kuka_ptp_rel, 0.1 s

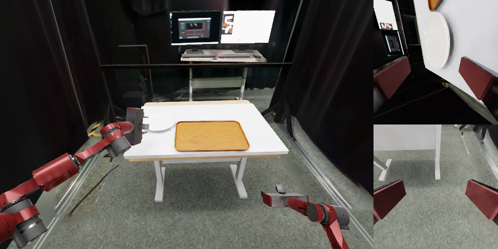R joints 110 -77 -86 -78 18 53 -9, 621 -422 -191, 72 1 -69, 0 -100 -1, 92. L joints -135 -82 145 -76 0 52 43, 841 206 90, 84 -21 -49, -48 12 -87, 72. Torso joints 348. Base. Camera 89 0 588, 83 -1 -56, -2 -100 -1

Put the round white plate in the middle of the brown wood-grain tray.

L: PTP_REL {A1 0.00, A2 -0.81, A3 -0.11, A4 2.16, A5 0.38, A6 -1.42, A7 0.01}
L: GRIP(70.8)
